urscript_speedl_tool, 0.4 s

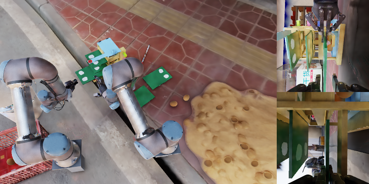R -266 1320 936, -57 0 82, 0 100 0, 7. L -420 1321 890, 59 0 81, 1 100 -1, 26. Camera 1546, 5 85 52, 100 -6 0

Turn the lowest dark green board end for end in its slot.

speedl(in_tool([0.000, 0.001, 0.000, 0.00, 0.00, 0.00]), a=5) # right
rq_move(254) # right
speedl(in_tool([-0.002, -0.005, 0.091, 0.00, 0.00, 0.00]), a=5) # left
rq_move(181) # left
